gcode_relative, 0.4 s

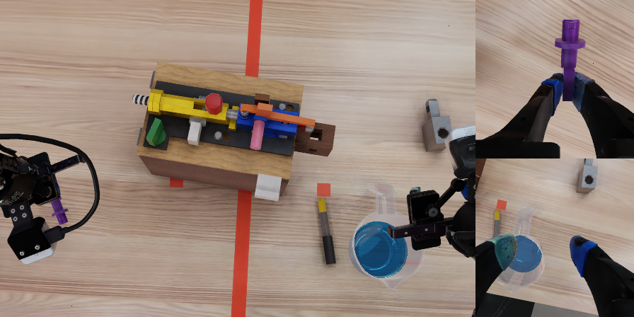R 261 -223 181, 48 7 -87, 22 -97 4, 49. L 258 265 58, 10 -13 -99, -39 91 -16, 8. Camera 128 1 819, 24 1 -97, 6 -100 0

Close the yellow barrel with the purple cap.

T1 G91 G1 X0.0 Y0.0 Z0.0 A0.0 B0.0 C0.0 S50.1
T2 G91 G1 X25.6 Y-8.0 Z13.5 A-10.2 B-9.6 C7.1 S0.0
